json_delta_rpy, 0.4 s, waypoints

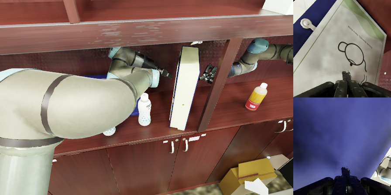R 648 -161 260, -14 99 -10, -81 -17 -56, 0. L 702 -7 262, -5 -87 -49, 91 16 -37, 1. Camera 49 247 688, 75 -15 -64, -19 -98 1

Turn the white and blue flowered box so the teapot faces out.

{"right": {"position": {"x": 8.1, "y": 16.3, "z": -0.6}, "rotation": {"roll": 0.0, "pitch": 0.1, "yaw": 0.0}}, "left": {"position": {"x": -7.9, "y": -16.1, "z": -1.3}, "rotation": {"roll": 0.1, "pitch": 0.1, "yaw": 0.0}, "grip": 0.00}}
